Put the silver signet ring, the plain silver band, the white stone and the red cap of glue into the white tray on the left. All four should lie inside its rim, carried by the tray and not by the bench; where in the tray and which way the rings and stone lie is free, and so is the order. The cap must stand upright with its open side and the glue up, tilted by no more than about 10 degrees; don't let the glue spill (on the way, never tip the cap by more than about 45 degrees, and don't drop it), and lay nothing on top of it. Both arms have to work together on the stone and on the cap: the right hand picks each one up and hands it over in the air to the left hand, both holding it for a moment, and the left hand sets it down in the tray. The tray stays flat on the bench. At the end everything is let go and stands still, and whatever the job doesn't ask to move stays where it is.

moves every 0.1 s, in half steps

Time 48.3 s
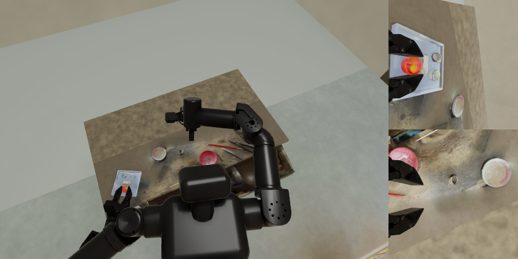C560 R492786404500600501502499600045e552696363 L403808339502542591600500498034e388715235

hold
hold
hold
L500498500500500500514
L500496500500500500513
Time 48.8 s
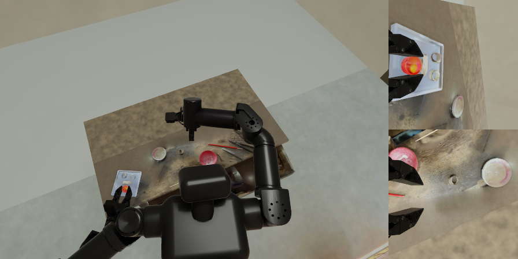C560 R492786404500600501502499600045e552696363 L403808339502542591600500498037e388715235

L499496498500500500511
L499496498500500500505
L499482498
L502468499
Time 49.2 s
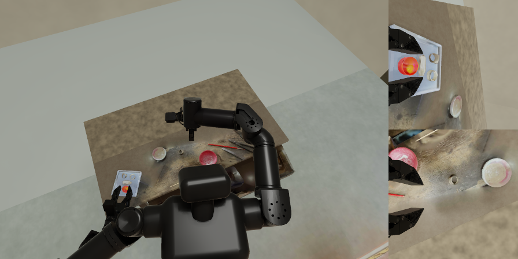C560 R492786404500600501502499600045e552696363 L403805340502541591600500498045e388713235

L502446489
L501432480
L499438474
L499450471e526438467
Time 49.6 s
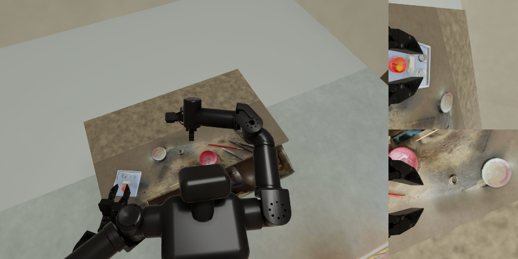C560 R492786404500600501502499600045e552696363 L403793337502541591600500498045e388702232

L499472481e522466475
L495490489
L498500497
hold
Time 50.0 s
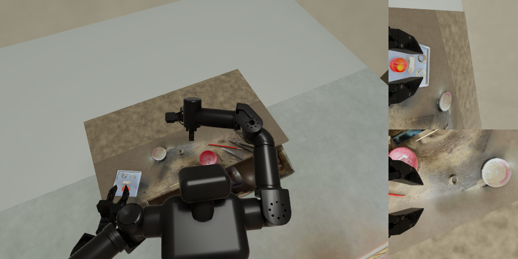C560 R492786404500600501502499600045e552696363 L403790336502542591600500498045e390698230

hold
hold
hold
hold
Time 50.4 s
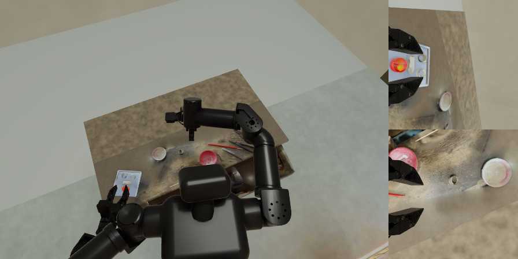C560 R492786404500600501502499600045e552696363 L403790335502542591600500498045e390698230

hold
hold
hold
hold
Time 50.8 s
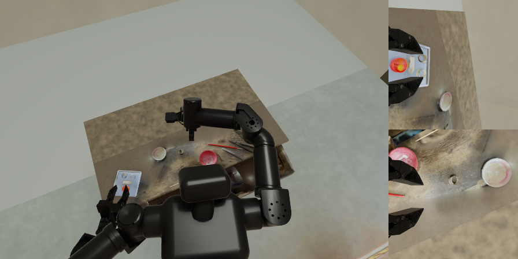C560 R492786404500600501502499600045e552696363 L403791335502542591600500498045e390698230

hold
hold
hold
hold
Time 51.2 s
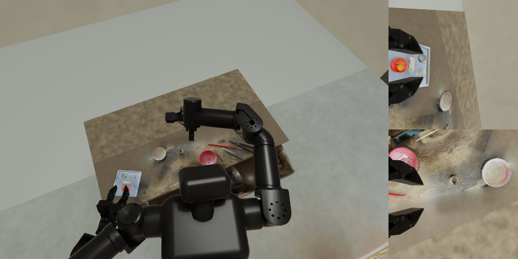C560 R492786404500600501502499600045e552696363 L403791335502542591600500498045e390698230

done
